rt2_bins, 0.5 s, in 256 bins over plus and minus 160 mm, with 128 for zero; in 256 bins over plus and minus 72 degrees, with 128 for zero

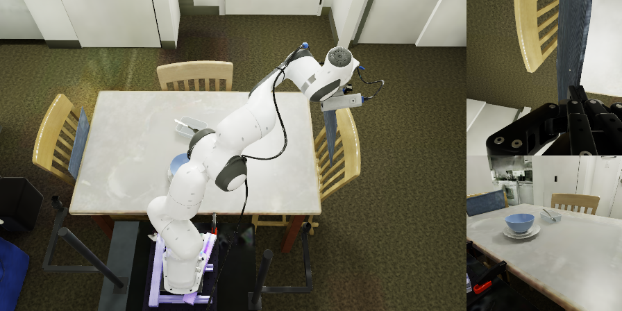R 497 -571 516, 37 -20 -91, -1 98 -22, 2. Camera -462 -212 1563, 54 1 -84, 4 -100 1

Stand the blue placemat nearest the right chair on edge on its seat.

0 128 128 127 128 128 128 255
